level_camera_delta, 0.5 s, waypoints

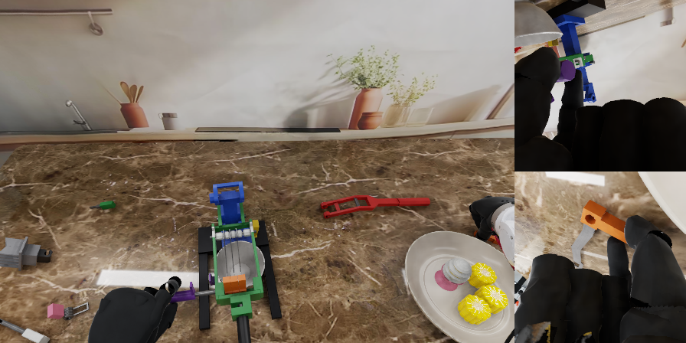R 533 615 381, -18 98 11, -65 -3 -76, 9, tips 13 -139 193, 19 -150 181, -25 -133 94, -8 -135 88, 8 -125 80. L -140 522 194, 64 57 51, -11 -59 80, 13, tips 0 138 196, 5 154 185, -23 131 94, -13 128 84, 4 124 76. Camera 625, 0 73 69, 100 0 0

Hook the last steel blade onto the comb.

R493456500500499502491t500500500i500500500l500500500 L500500500500500500487i500500500
